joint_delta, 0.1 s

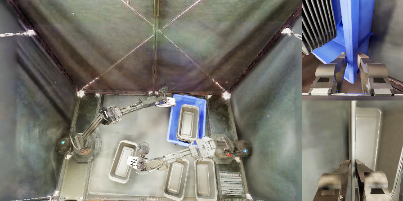R joints 15 37 -21 -21 49 130, -113 135 74, 14 48 -87, 20 84 50, 7. L joints 28 44 -29 -10 33 -51, 305 -147 77, 24 -63 -74, 16 77 -61, 16. Camera -237 15 1239, 44 0 -90, 2 -100 1

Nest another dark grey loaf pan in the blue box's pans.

R481389624501467487493 L500500500500500500484
